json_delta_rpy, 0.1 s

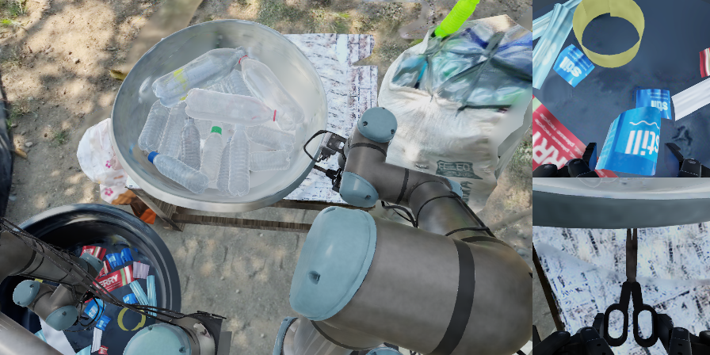R 474 -148 533, 2 8 -100, 93 -36 -1, 59. L 76 683 67, -7 -20 -98, -95 31 0, 72. Camera 71 -15 1498, 37 7 -93, 10 -99 -4

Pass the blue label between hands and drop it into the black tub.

{"right": {"grip": 0.21}, "left": {"position": {"x": 0.0, "y": 0.3, "z": 2.8}, "grip": 1.00}}
